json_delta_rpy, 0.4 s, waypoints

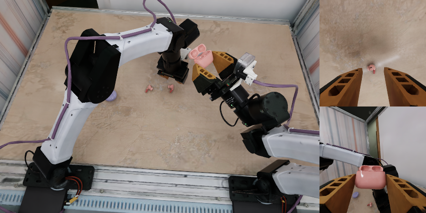R 256 -92 276, 64 69 33, 76 -64 -12, 60. L 366 -24 47, 11 -11 -99, -39 -92 6, 39. Camera -125 8 716, 48 1 -87, 6 -100 2

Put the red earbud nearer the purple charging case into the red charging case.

{"right": {"position": {"x": -0.3, "y": 0.0, "z": 0.9}, "rotation": {"roll": 0.2, "pitch": -0.2, "yaw": -0.3}, "grip": 0.61}, "left": {"position": {"x": -5.7, "y": 9.1, "z": -2.1}, "rotation": {"roll": 3.2, "pitch": 0.8, "yaw": -0.6}, "grip": 0.43}}
